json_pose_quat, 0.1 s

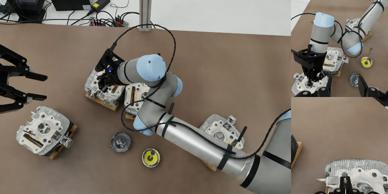R 572 149 175, 25 66 -71, 93 -36 0, 5. L 382 196 473, 18 -65 -74, -98 -16 -10, 44. Camera 210 -29 846, 40 -1 -92, 4 -100 3
{"right": {"position": [0.572, 0.149, 0.175], "rotation": [0.215, -0.762, -0.524, -0.315], "gripper": 0.005}, "left": {"position": [0.382, 0.196, 0.473], "rotation": [0.197, 0.698, -0.619, 0.302], "gripper": 0.044}}

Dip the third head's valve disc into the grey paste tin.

{"right": {"position": [0.554, 0.144, 0.206], "rotation": [0.206, -0.779, -0.503, -0.312], "gripper": 0.000}}
